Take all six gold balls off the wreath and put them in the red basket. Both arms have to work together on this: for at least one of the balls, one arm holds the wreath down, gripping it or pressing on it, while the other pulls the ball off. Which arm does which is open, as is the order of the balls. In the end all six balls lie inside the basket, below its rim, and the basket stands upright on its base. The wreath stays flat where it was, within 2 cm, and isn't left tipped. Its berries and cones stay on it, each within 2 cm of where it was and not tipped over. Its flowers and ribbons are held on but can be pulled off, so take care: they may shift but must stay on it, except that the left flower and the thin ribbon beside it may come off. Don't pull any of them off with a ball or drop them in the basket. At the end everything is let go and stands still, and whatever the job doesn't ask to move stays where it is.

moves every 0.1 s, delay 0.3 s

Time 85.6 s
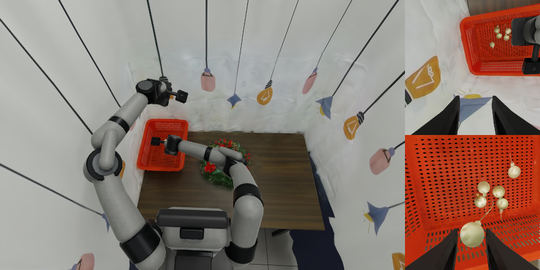C559 R452781395481596521514481597029e527710341 L454697413502597526478526406033e429639312

R495523502
R497519503
R496514504
R493509502
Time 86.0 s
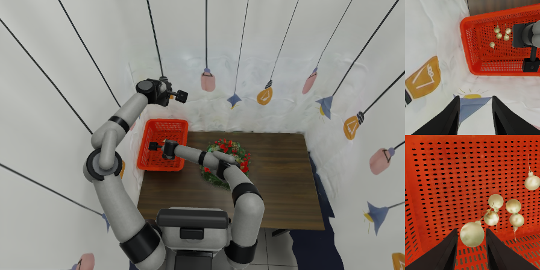C559 R448791394479596520513482598029e522714339 L454697413502597526478526406033e429639312

R495507502
R497506503
R497505504
R496504504
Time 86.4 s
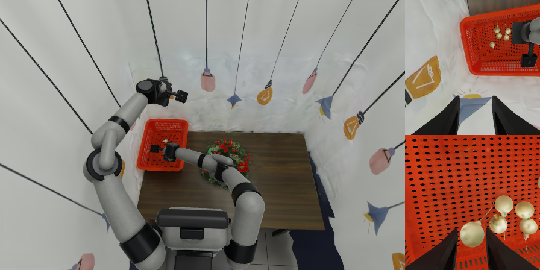C559 R448796394479596520513482598029e520717338 L454697413502597526478526406033e429639312

R496503503
R496503503
R496503503
R497501504502500500514
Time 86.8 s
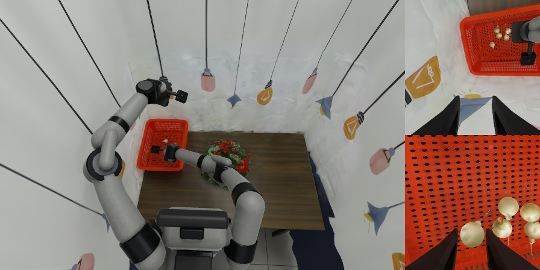C559 R448799394479596520513482598029e519718338 L454697413502597526478526406033e429639312

R497499504502499500513
R496498504502499501511
R497498503
R498498503
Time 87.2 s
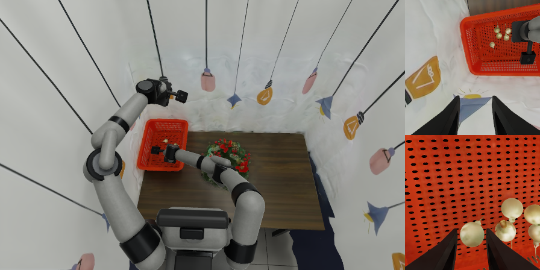C559 R448800394480596520513482597040e518718338 L454697413502597526478526406033e429639312

R498498503
R498498503
R499499502
hold
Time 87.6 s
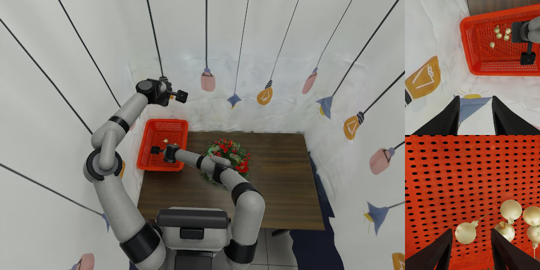C559 R447800394479595521513481597041e518718338 L454697413502597526478526406033e429639312

hold
R500488501
R499476501
R500460501
R503453501
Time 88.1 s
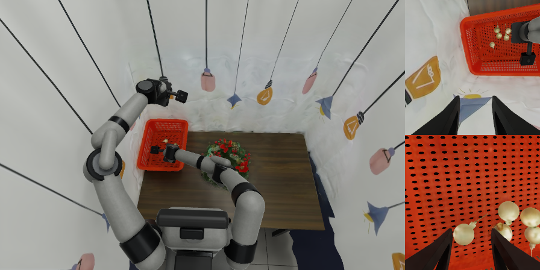C559 R447799395478595522512480597041e519717338 L454697413502597526478526406033e429639312

R510452500
R515452499
R528459496499501498508
R538466493499501498508
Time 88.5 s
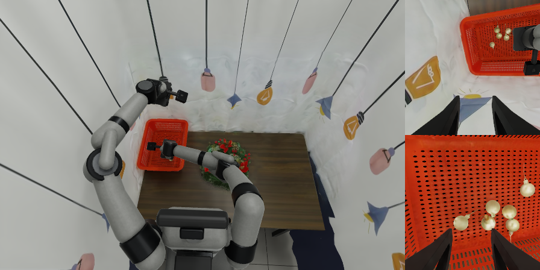C559 R446782394477595523511479597041e524711340 L454697413502597526478526406033e429639312

R545472492499502499511
R548473492499502499508
R543477493499502498509
R537479494499502498506
